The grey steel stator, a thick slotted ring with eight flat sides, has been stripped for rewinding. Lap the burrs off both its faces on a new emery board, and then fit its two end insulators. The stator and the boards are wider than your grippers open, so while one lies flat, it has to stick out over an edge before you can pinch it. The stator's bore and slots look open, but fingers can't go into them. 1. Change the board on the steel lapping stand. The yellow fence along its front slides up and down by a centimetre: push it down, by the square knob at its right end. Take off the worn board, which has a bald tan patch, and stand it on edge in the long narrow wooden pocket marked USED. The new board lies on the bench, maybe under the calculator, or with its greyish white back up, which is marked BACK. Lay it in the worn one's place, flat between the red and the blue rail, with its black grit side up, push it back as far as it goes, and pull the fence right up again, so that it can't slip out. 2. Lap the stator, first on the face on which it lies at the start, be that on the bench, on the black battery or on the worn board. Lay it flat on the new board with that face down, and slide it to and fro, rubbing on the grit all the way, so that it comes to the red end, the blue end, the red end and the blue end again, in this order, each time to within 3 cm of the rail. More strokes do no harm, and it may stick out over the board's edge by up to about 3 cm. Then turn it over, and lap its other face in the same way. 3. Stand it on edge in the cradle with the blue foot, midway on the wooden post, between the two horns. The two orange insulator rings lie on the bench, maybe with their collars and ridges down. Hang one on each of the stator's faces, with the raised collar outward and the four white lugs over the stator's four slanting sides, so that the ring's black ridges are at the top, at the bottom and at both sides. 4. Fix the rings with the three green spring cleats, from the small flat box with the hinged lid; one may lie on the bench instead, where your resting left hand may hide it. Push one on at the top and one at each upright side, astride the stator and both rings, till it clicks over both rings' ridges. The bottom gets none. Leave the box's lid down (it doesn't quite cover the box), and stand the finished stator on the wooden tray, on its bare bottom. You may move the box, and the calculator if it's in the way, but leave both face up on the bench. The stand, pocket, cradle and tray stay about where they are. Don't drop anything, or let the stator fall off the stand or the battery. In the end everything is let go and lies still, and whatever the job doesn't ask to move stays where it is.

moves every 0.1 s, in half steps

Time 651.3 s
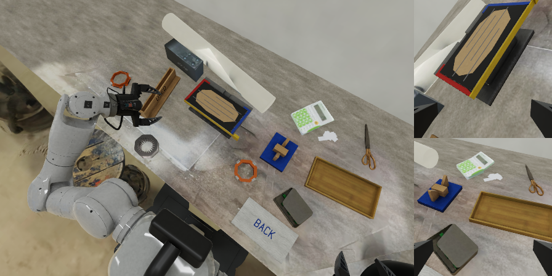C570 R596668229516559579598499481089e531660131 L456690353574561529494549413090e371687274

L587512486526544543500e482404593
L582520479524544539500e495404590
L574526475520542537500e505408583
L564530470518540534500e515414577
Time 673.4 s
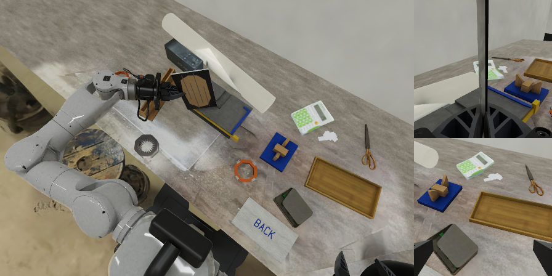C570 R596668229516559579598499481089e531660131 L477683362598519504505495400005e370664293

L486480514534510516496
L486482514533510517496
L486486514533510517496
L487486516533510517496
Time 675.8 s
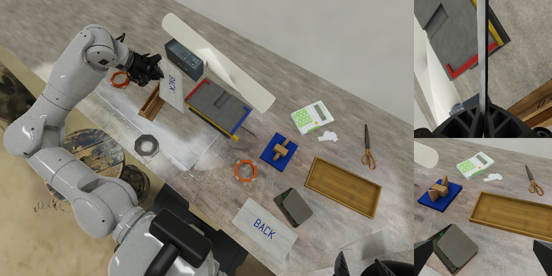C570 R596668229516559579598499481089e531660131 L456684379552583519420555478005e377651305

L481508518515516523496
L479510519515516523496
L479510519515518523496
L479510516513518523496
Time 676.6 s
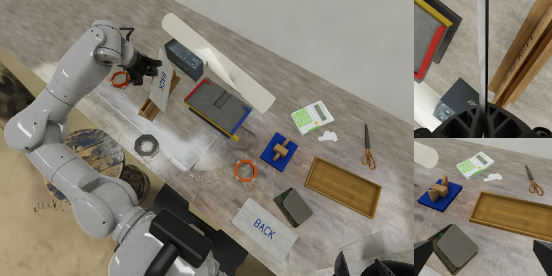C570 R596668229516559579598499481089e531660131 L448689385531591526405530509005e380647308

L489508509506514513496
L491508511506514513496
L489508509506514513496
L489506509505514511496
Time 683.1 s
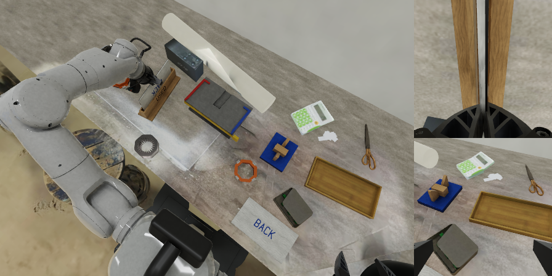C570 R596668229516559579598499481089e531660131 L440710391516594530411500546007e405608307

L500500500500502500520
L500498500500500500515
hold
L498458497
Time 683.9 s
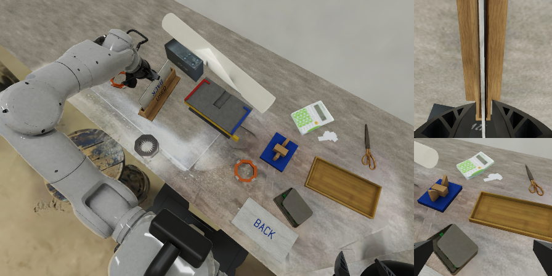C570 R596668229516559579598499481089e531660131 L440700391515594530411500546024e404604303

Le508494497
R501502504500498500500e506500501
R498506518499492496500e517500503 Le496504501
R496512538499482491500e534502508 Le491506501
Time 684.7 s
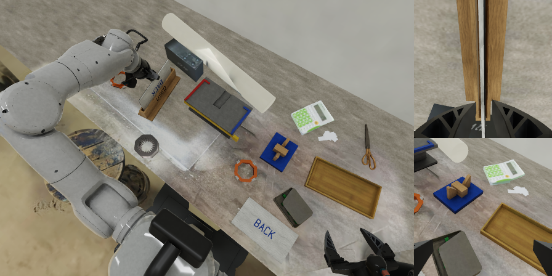C570 R594674244501559581599487509089e545660136 L440700391516594530411500546024e404604303

R447548605495438477500e597496553
R431558603493432476500e601492565
R418566597491426472500e599490578
R406574586488422472500e596486590
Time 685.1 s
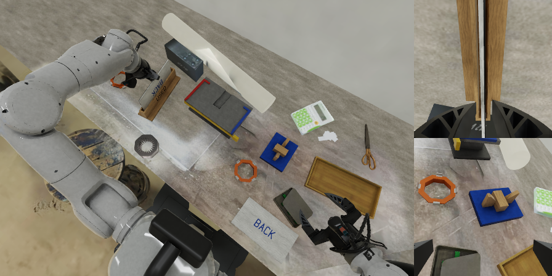C570 R578687267473566569574469559089e567658151 L440700391516594530411500546024e404604303

R400582573487418470500e591482601
R399588554486414468500e581478607
R405592534485414467500e568476613
R415596516482414466500e555474617
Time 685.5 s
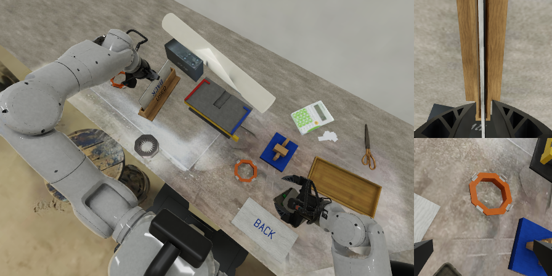C570 R559705276457581539517464592089e582654172 L440700391516594530411500546024e404604303

R428592500482414466500e544470617
R446586490482418466500e531470616
R465580483481424467500e519472609
R480570480482428469500e510472602
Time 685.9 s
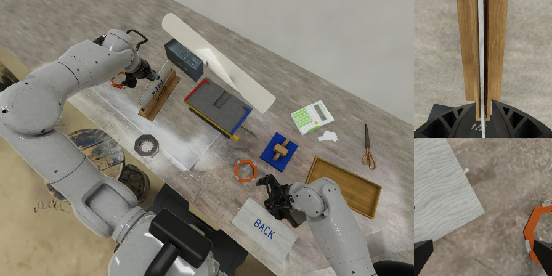C570 R550722274465594505456479587089e588649194 L440700391516594530411500546024e404604303

R492558481483436471500e502474590
R501546483485446474500e497478576
R506534487488456479500e495482561
R508524490490468485500e494488542
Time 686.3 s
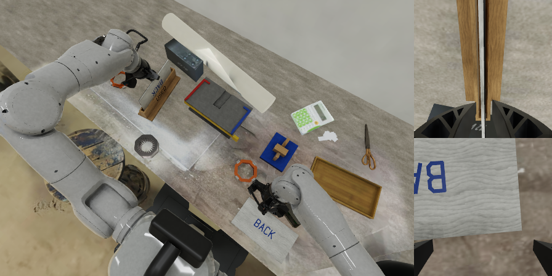C570 R550731270484598486425497566089e588645208 L440700391516594530411500546024e404604303

R507514496494482492500e496492527
R503506498498494497500e498496508
hold
hold
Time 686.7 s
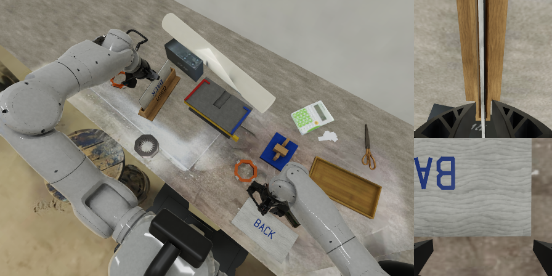C570 R551732270487598483422500562089e588644211 L440700391516594530411500546024e404604303

hold
hold
R500504500500500500473
R500510500500500500473
R499518498500500500484
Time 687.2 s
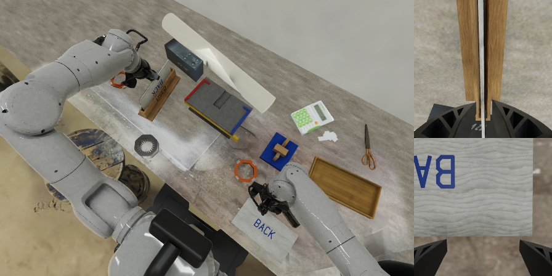C570 R551733270487598484422500562064e588644211 L440700391516594530411500546024e404604303

R497522499e498490511
R495520496e497486509
R497516492
R491512487500496500500
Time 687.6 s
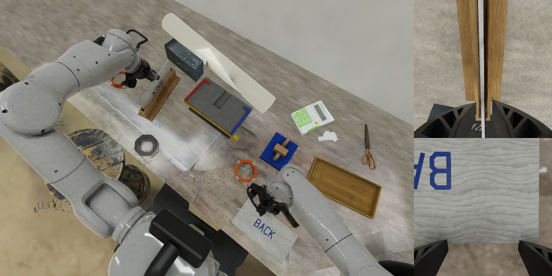C570 R550737269487598484421500562063e587643212 L440700390516594530411500546024e404604303

R483506482500494500500
R483504478500490500500
R482502476500486500500
R481500474498484501500e498486497
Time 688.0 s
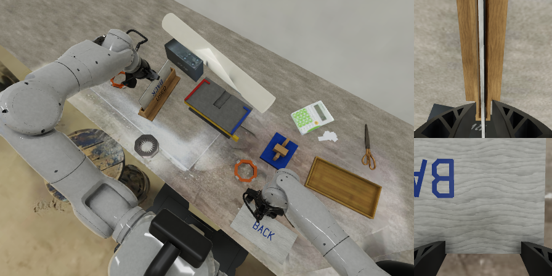C570 R547738265489598483417500556063e588643211 L440700391516594530411500546024e404604303

R482500476498484501500e496484498
R483500475500484500500
R482500473501484502500
R482500473501486502500
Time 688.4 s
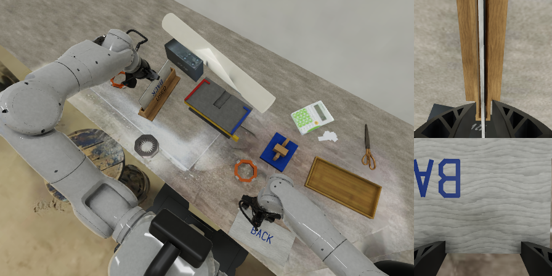C570 R544738261491598482412500547063e587642210 L440700391516594530411500546024e404604303

R483500475498486501500
R485500474498484501500
R488500474500484500500
R487500473500484500500e499490491
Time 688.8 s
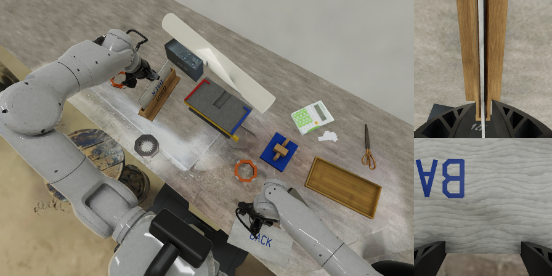C570 R541738256493598481407500537063e588642209 L440700391516594530411500546024e404604303

R488500472500484500500e499488491
R488500472500484500500
R487500470498486501500
R488500472499486503500
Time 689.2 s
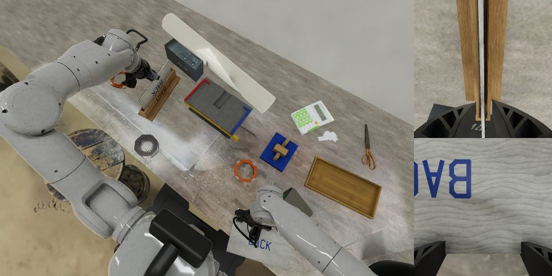C570 R539738250495598480403500526063e587640207 L440700391516594530411500546024e404604303

R491500472500484500500
R490500471500484500500
R490500471498484501500
R492500469498486501500
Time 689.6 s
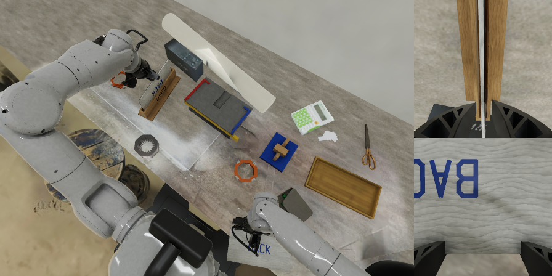C570 R538738245497598479401501515063e588641204 L440700390516594530411500546024e404604303

R495500470500486500500
R495500470501484502500
R493498471499484503500e498492482
R495498482498492501500e498488494
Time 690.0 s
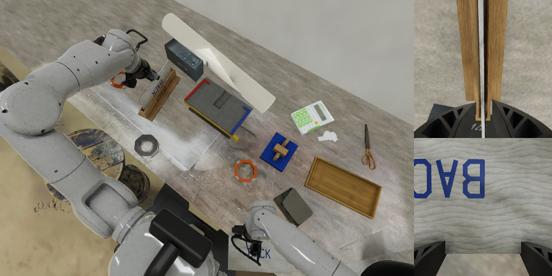C570 R537738240499598479400500505063e588641200 L440700391516594530411500546024e404604303

R497500492
R498472501
R499444506
R502432513
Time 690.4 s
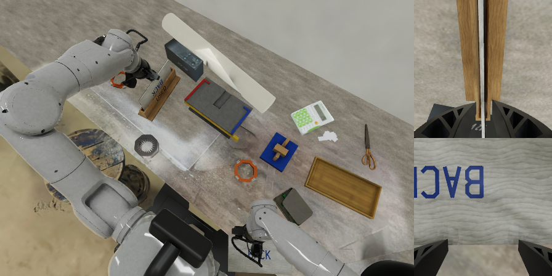C570 R537732239499597478400500504063e587637200 L440700391516594530411500546024e404604303

R502432513
R502460511e486462490
R502488506e492478498
hold
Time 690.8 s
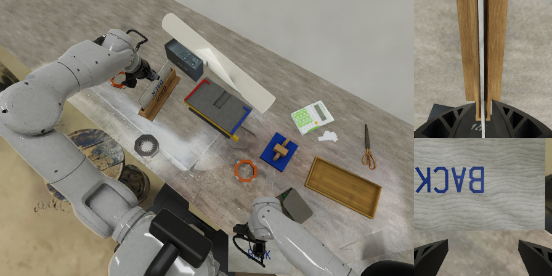C570 R537724241499598479400500504063e585631197 L440700390516594530411500546024e404604303

hold
hold
R496500501501500502500e501502497
R484504501501504509500e503510491
R471508503502508518500e506524484
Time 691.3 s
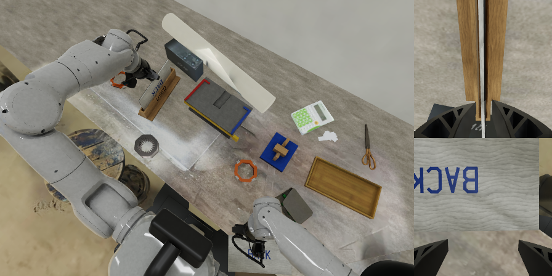C570 R535724241495598479400496506063e585632196 L440700390516594530411500546024e404604303

R457510504505512526500e508536473
R448510508505516533500e508544466
R439508509505518540500e507552457
R435504514506524546500e504558447
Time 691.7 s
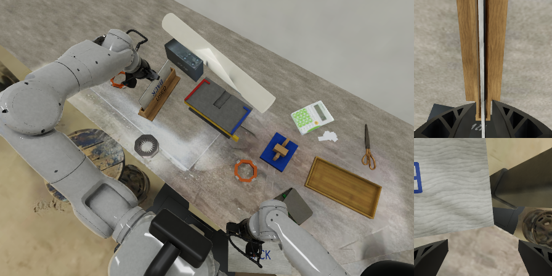C570 R525726242473595484404475514063e587640191 L440700390516594530411500546024e404604303

R433498515508528548500e497562437
R438492519507532551500e490562430
R445486522508536552500e480560422
R458480523508540552500e469554413
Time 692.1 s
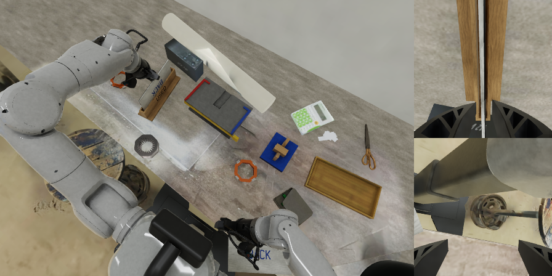C570 R510724247435576502429438532063e584653175 L440700390516594530411500546024e404604303

R471476522508544552500e458546408
R490476521508546548500e446536404
R508476516505548544500e437522405
R523478509506550542500e427510407
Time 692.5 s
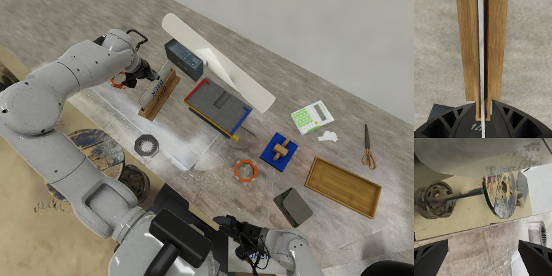C570 R507718251418549530467417544063e573659157 L440700390516594530411500546024e404604303

R536482500504552538500e419494410
R548486490502552532500e413478419
R558490479500552526500e409464428
R563492468500550522500e407452439
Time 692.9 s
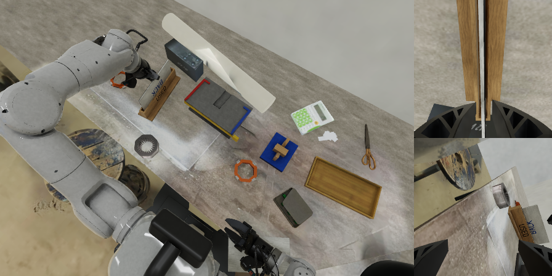C570 R515714250423531557500412547063e558656143 L440700390516594530411500546024e404604303

R565494457499548517500e408444451
R564496448496544512500e411436463
R561494443494542509500e417432476
R557492441494538506500e422430487
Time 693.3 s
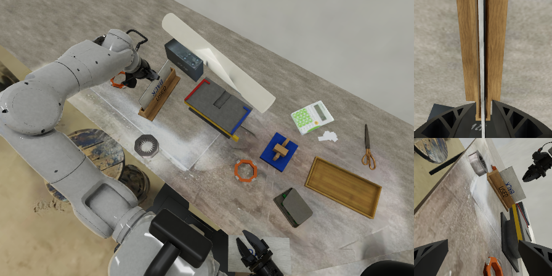C570 R528711239444523580525413543063e539642135 L440700390516594530411500546024e404604303

R551492440495534503500e430432496
R545490441493528500500e437436503
R536490445493524500500e444440510
R530488454494520499500e454448511
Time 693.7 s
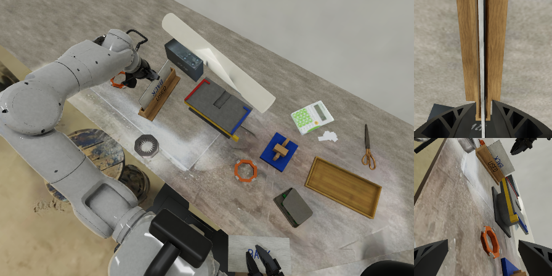C570 R536709229460525588534415540063e527630135 L440700390516594530411500546024e404604303

R524490460493516497500e463458513
R517492472494512499500e472468512
R511496481496508501500e483482507
R506500491e492492503
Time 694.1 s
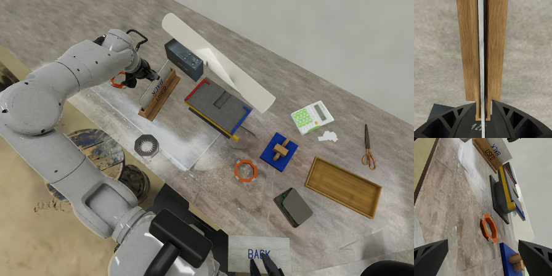C570 R539707224466528590537416540063e522625137 L440700390516594530411500546024e404604303

R504502495
hold
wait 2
R509504496499504496500e492502498
R532514486501516490500e480510494
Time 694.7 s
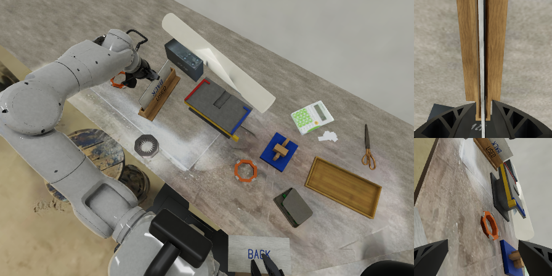C570 R541708223469529591536415539063e520625136 L440700390516594530411500546024e404604303

R557528470503532483500e463520491
R572540450505546475500e446530488
R576548433506554470500e432542487
R562554420506558470500e421554490
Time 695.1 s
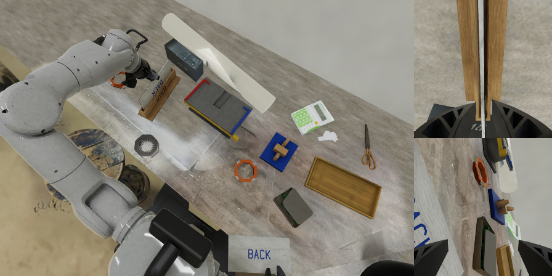C570 R555716213506527596528407525063e509632134 L440700390516594530411500546024e404604303

R536560414508558468500e417564495
R505566420509554470500e416572500
R471568438510550475500e416576507
R442564464511542476500e422578516
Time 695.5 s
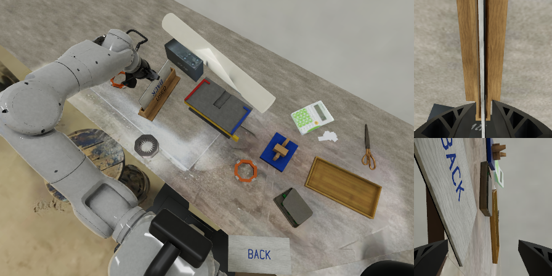C570 R554728198545515588512401511063e493646135 L440700390516594530411500546024e404604303

R421558492511532481500e431576522
R416548517512524485500e440570525
R420534531513518487500e452558525
R434522534511512491500e466544520
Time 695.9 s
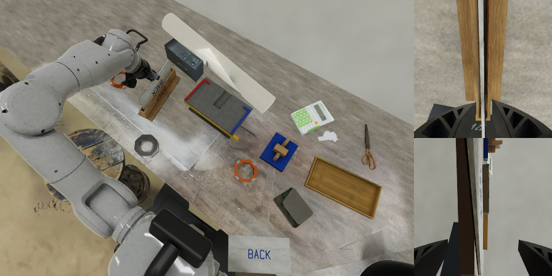C570 R538736202559502581501400502063e482658139 L440700390516594530411500546024e404604303

R459514525507506496500e480526513
R483504511e492510506
hold
hold
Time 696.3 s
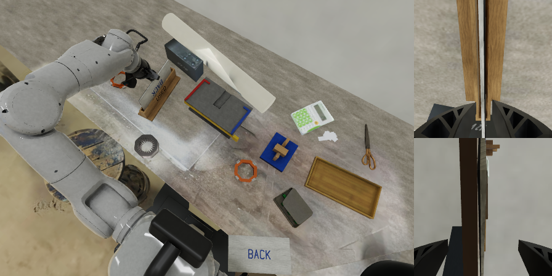C570 R535738204560500580500400500063e480661141 L440700390516594530411500546024e404604303

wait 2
R502502521e497504502
R504504557e491514508
R507498569e488518510
R505494540e492510506
